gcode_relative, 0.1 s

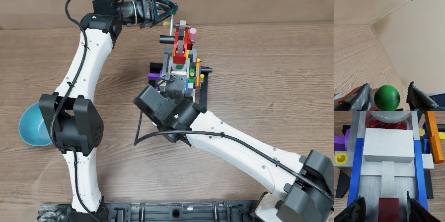R 338 0 186, 69 -10 -71, -10 -99 4, 35. L 547 7 317, 23 -96 -16, -47 -26 85, 34. Camera 65 26 792, 35 0 -94, -3 -100 -1

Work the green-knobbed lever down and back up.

T1 G91 G1 X-6.9 Y1.3 Z7.4 A0.1 B-0.2 C-0.1 S35.8
T2 G91 G1 X-1.8 Y3.2 Z0.8 A0.0 B-0.3 C0.0 S34.8
